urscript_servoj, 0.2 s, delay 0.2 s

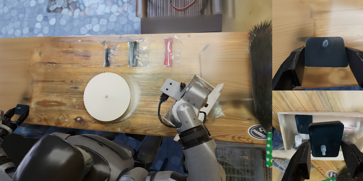R joints -113 -73 95 -10 33 55 74, 278 -189 106, -1 0 -100, 98 -18 -1, 46. L joints 69 30 71 2 -49 17 -59, -19 440 65, 73 21 -65, 28 -96 0, 62. Camera 221 -146 708, 5 22 -97, 39 -90 -19
servoj([-1.9689, -1.2769, 1.6574, -0.1721, 0.5784, 0.9625, 1.2942]) # right
rq_move(107) # right
servoj([1.1964, 0.5208, 1.2439, 0.0353, -0.8493, 0.3048, -1.0265]) # left
rq_move(58) # left

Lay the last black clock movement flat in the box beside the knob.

servoj([-1.9833, -1.2946, 1.6877, -0.1320, 0.5795, 0.9461, 1.3031]) # right
rq_move(159) # right
rq_move(114) # left
